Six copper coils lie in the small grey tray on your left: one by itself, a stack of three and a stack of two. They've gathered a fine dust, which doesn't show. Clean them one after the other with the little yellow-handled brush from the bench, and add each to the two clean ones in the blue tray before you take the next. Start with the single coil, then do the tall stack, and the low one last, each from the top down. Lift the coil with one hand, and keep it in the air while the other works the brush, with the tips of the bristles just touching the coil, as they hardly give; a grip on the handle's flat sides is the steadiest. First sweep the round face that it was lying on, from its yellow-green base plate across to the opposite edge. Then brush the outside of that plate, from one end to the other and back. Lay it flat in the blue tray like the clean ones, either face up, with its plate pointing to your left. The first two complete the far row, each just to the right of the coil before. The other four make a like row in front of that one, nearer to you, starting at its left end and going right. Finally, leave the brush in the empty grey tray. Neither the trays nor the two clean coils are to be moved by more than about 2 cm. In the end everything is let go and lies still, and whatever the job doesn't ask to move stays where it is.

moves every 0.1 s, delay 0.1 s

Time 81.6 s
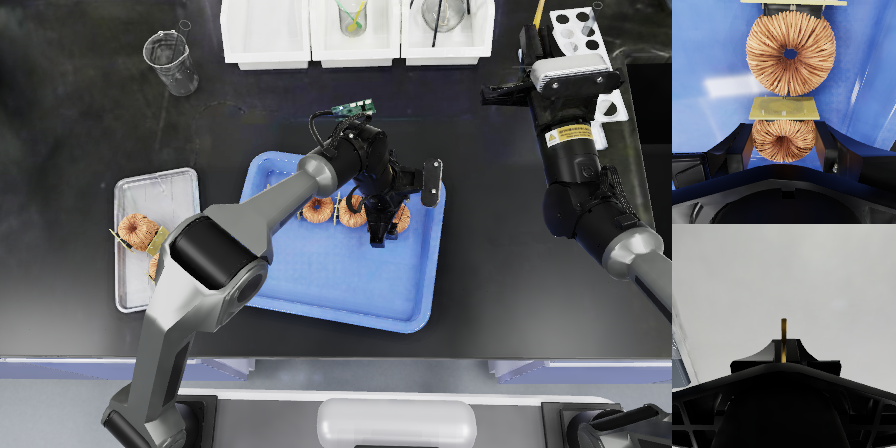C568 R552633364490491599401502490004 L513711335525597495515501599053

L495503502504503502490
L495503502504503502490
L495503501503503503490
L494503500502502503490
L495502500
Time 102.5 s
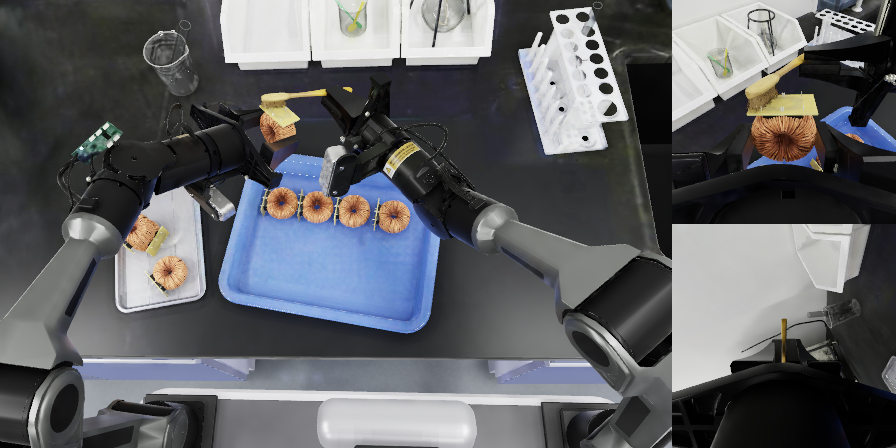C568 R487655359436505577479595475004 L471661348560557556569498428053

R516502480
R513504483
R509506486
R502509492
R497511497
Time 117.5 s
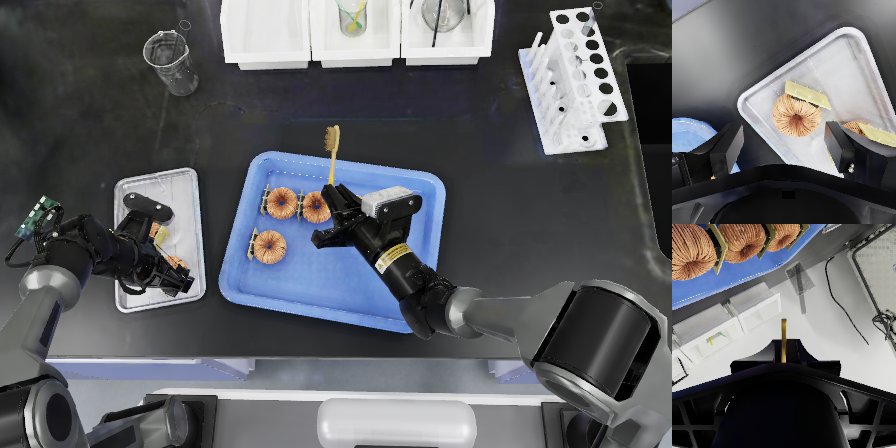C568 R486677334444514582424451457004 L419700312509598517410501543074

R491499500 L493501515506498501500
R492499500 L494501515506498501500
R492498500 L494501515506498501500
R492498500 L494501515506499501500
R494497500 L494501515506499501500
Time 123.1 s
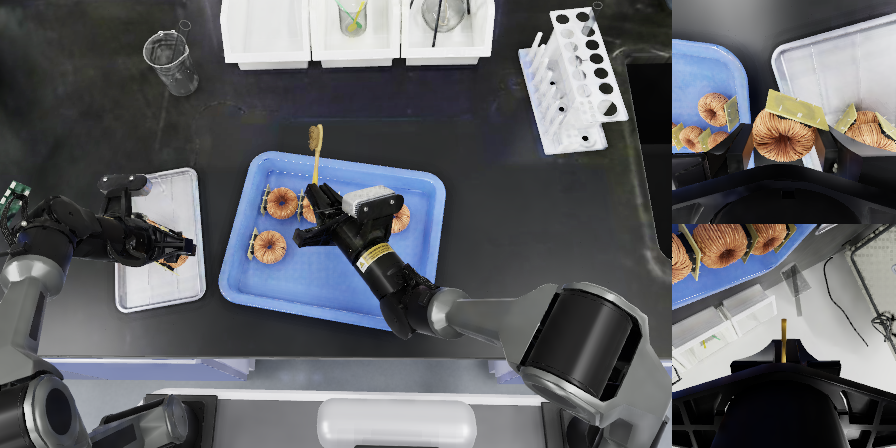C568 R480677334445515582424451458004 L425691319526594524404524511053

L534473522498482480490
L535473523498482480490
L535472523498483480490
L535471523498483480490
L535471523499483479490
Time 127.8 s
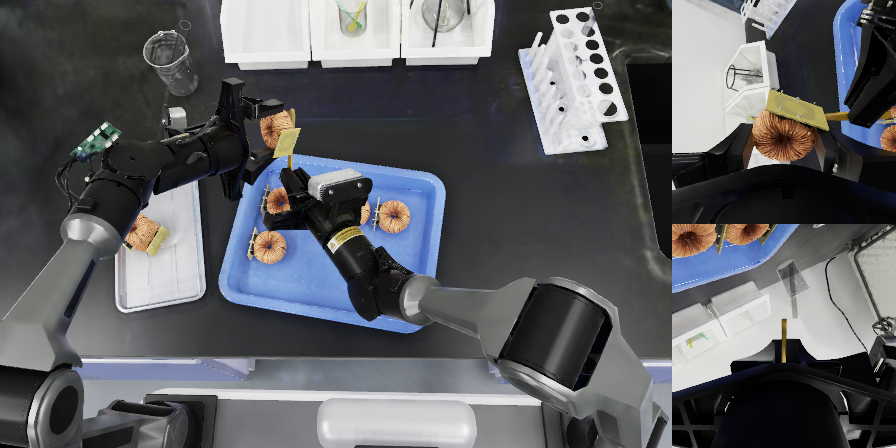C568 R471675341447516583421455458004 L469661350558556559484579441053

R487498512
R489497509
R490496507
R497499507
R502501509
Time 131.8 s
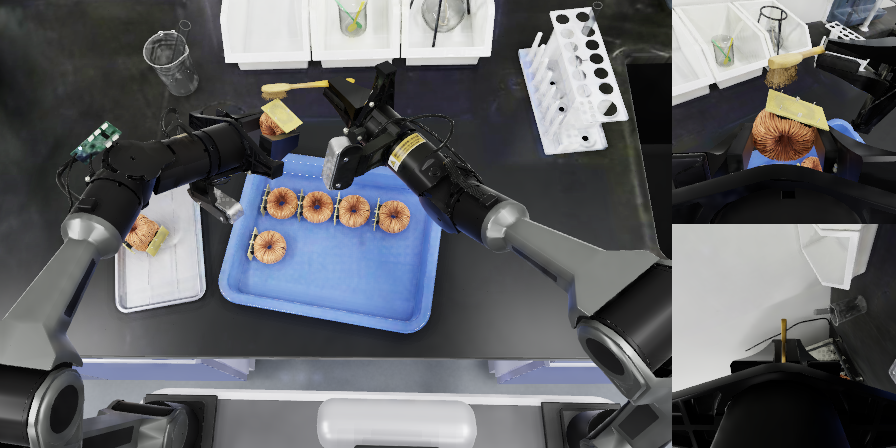C568 R488650359436505576477594475004 L471661348561556556576481437053

hold
hold
hold
hold
hold
hold
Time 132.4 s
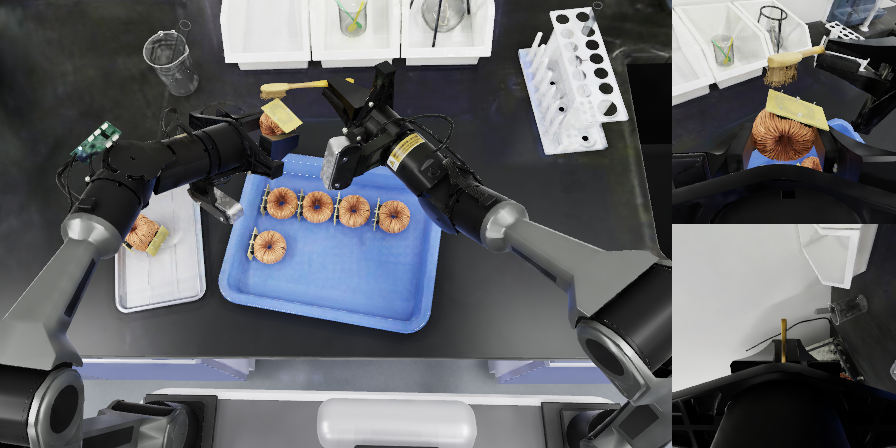C568 R488650359436505576477594474004 L471661348561556556576481437053

hold
R497506502
R494513504
R493518504
R493521502
R495517500
R497513499
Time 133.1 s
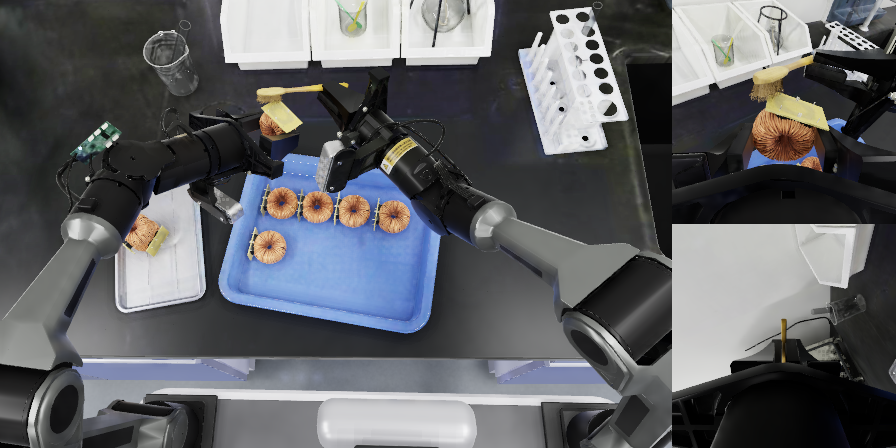C568 R485653359435504576476594475004 L471661348561556556576481437053

R503511495
R508512492
R513512487
R518511483
R520511482
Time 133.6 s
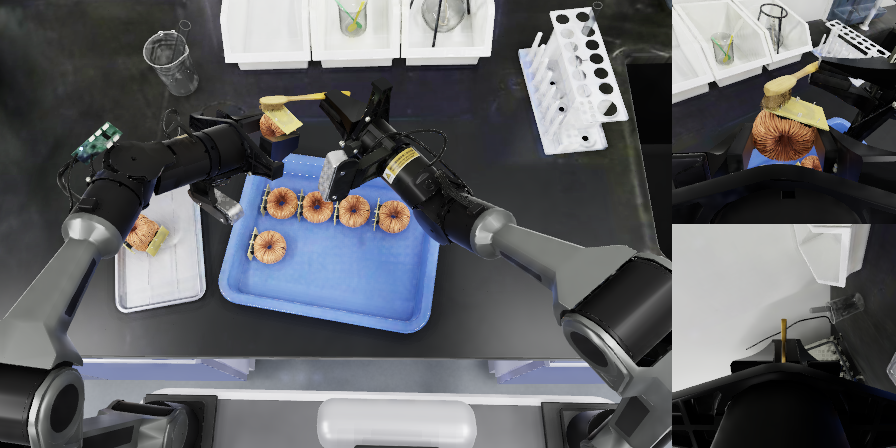C568 R487655356435503576475594476004 L471661348561557556576481438053

R521510482
R517511486
R513511489
R506512496
R501512501
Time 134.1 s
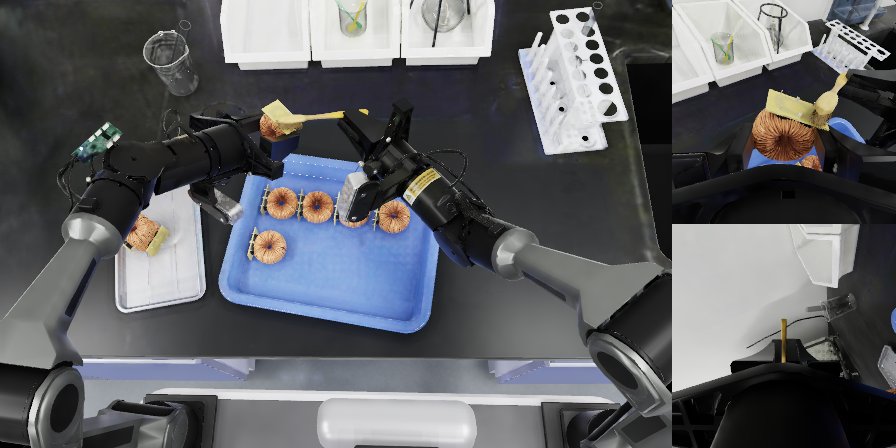C568 R492656350436503576475594475004 L471661348561557556576481438053

R494510508
R489509513498500497498
R485507517498500497498
R483507518498500497498
R483507517498500497498
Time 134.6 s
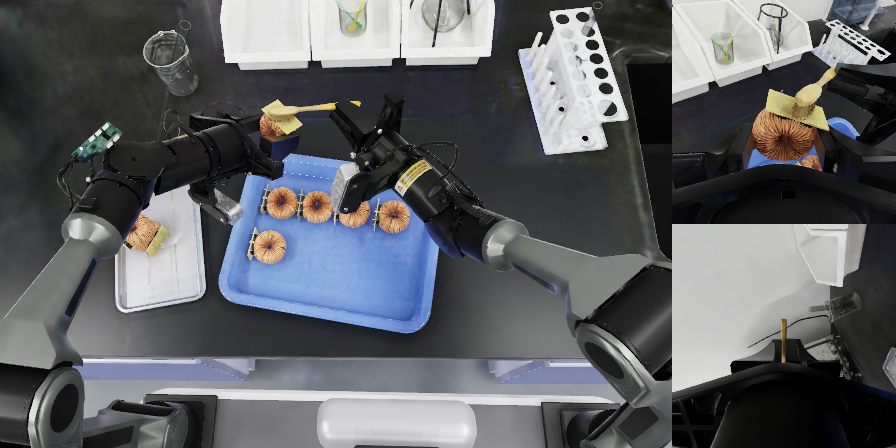C568 R489655354435502576474594476004 L471661348561557556576481438053

R485508516498500497498
R490508511498500497498
R494508507498500497498
R503493506498500497498
R511477506498500497498
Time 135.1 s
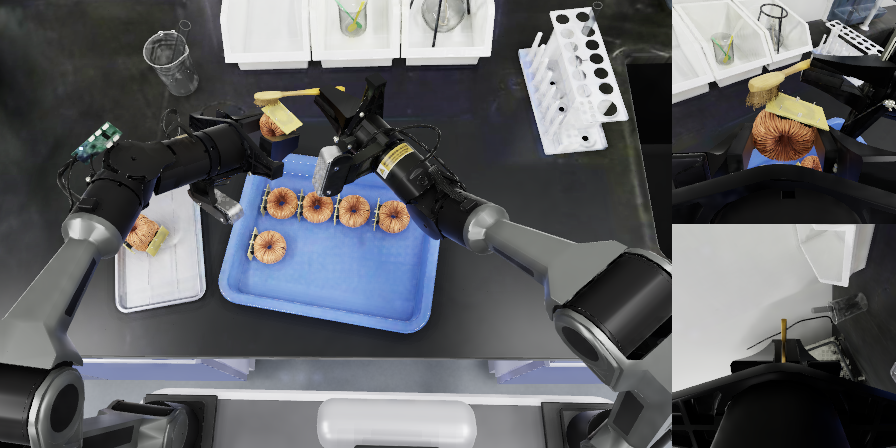C568 R484654359435502576475594476004 L471661348561557556576481438053

R511480505
R509486504
R505497502
R504504502
R504504502
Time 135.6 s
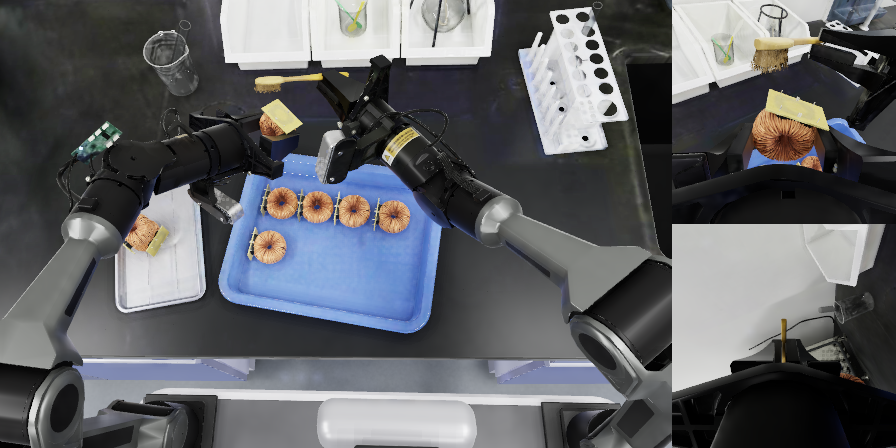C568 R486648360435503576475594475004 L471661348561557556576481438053

R504503502
R503502501
R502501501
hold
R513492499 L500500500510509510490
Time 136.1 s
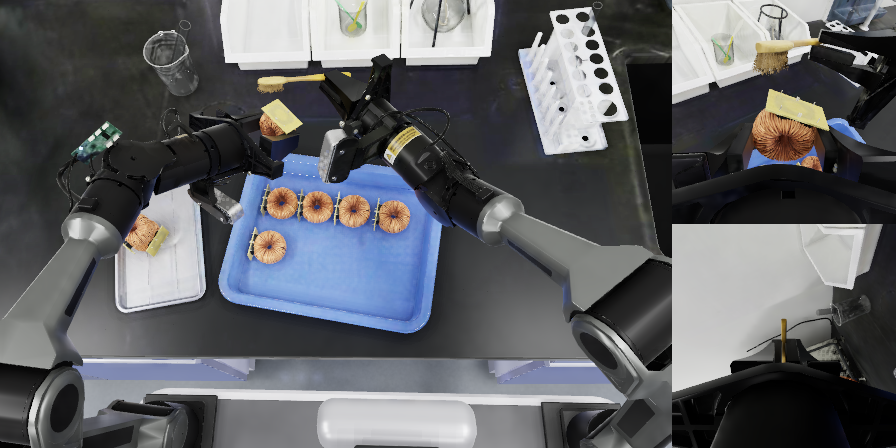C568 R487649361436505576477594474004 L471661348561557556576481438053

R525483498 L500500500521518520490
R532479498 L500500499527523526490
R532485501496502506498 L500501499533528533490
R529494504492505512498 L500501499538532537490
R529500507488507516498 L500500499542536541490
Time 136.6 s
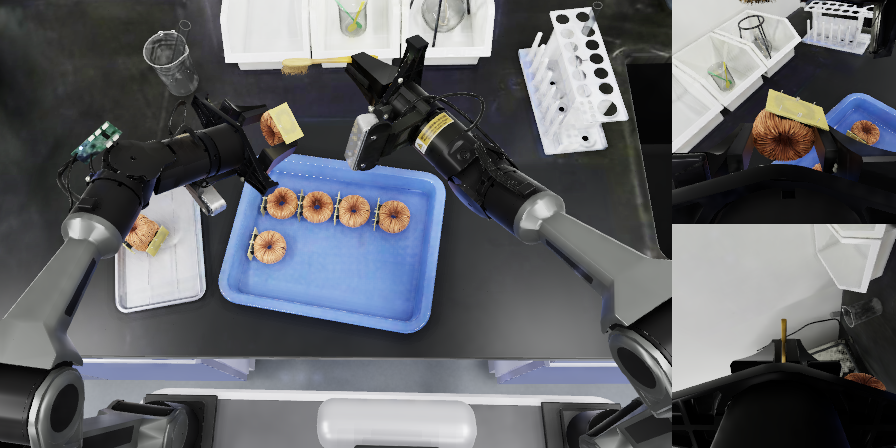C568 R497640361436502577473593475004 L470662348560557557555522420053

R530501508488508518498 L500501499544538543490
R532499508489509520498 L500501499544538544490
R532498507490510521498 L500500499544538544490
R532498507490510522498 L500501498544538544490
R533498506491509522498 L500501498545539544490
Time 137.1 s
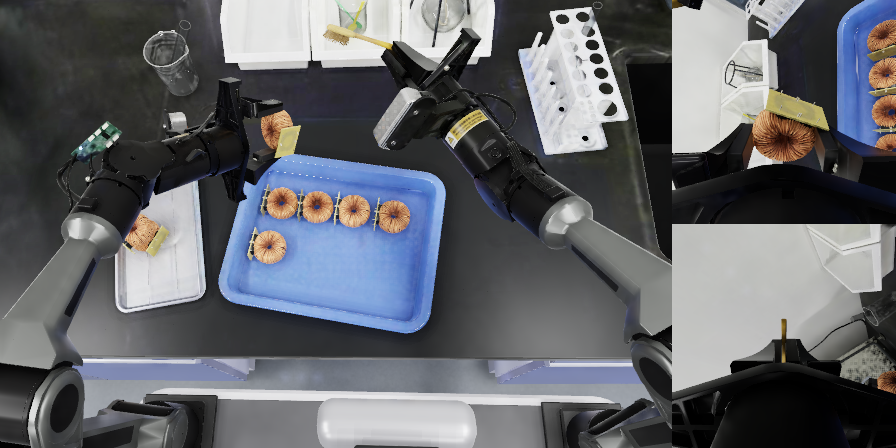C568 R509638363446499584448579468004 L469661350558556559483579441053

R534499506491509522498 L501501498545539545490
R534499505492509521498 L501501497545539545490
R534500504493509521498 L501502497545538545490
R534501504493509521498 L501502497545539545490
R534502503493509521498 L502511491530533535490
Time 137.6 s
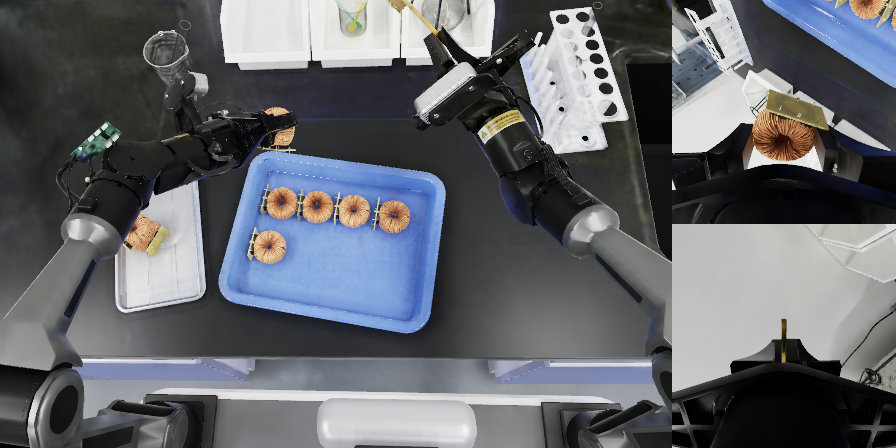C568 R523634365459495591423557469004 L469659352559554560424563518053

R534503503494509521498 L502519486515526526490
R534504502495509521498 L503526481504521520490
R535504501495509520498 L504530478499520519490
R535505500495509520498 L504532479498520519490
R535506499496509520498 L504533479498520518490
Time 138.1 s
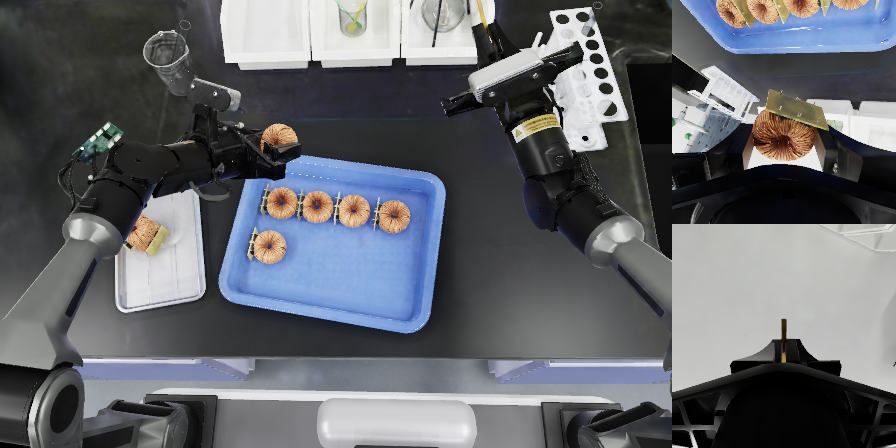C568 R538632365474491596407529478004 L470664347560562551422531554053

R535507499496509520498 L504531480499520518490
R536508498497509520498 L503530481499520518490
R523509500497506513498 L503530481499519518490
R511509501498503506498 L502531481499519518490
R502511502 L502531481498520518490
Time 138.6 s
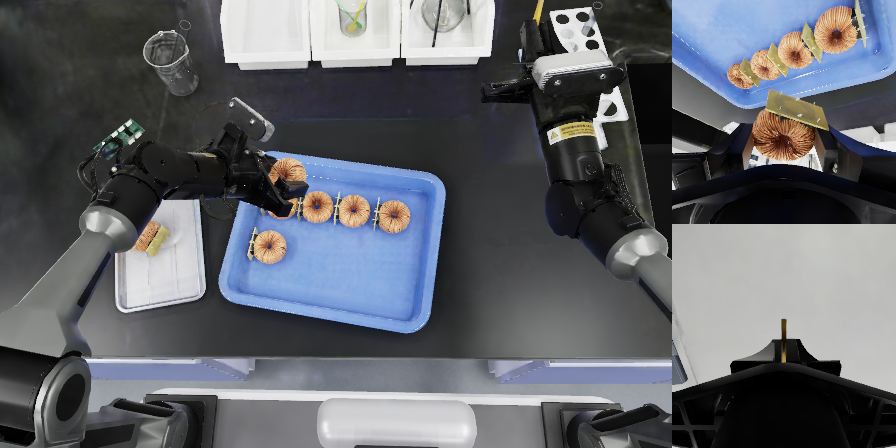C568 R551631364489489599401502489004 L472673339556574536432518571053

R499512503 L501531481498520518490
R499512503 L501531481498520518490
R499511503 L500531481499520518490
R499511503 L500531481499520519490
R499510503 L499531481499520519490
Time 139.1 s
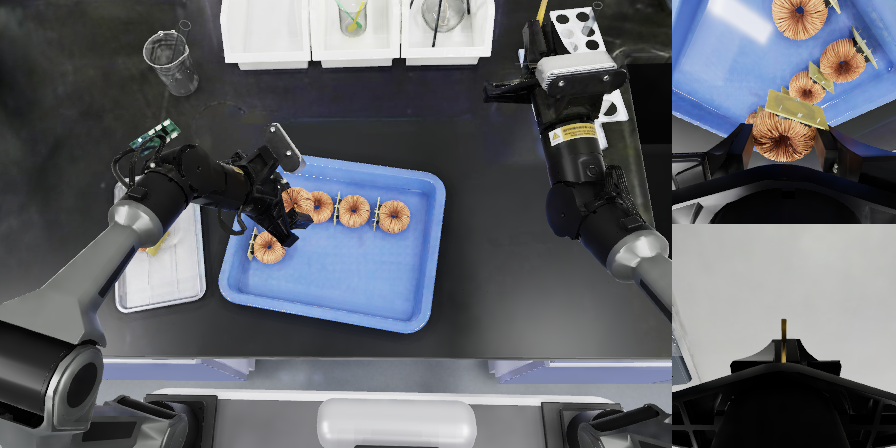C568 R552631364490489599401500490004 L475684331546587520451506587053

R499507502 L498533480499520519490
R499503501 L497533481498519519490
L496539483498517517490
L495541485498514515490
L494537488499511512490
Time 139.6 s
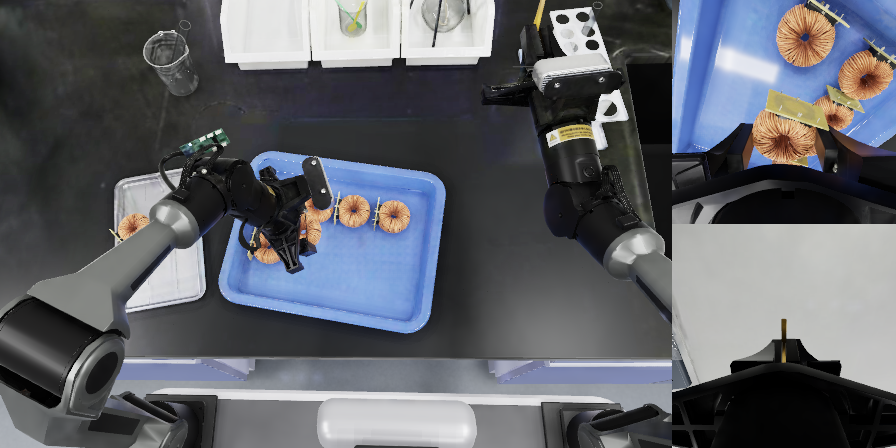C568 R552633364490491599401501490004 L477695324531595509472500596053

L493534493500508509490
L493531496501506507490
L492528498501505506490
L492525497501505505490
L492520497501505505490
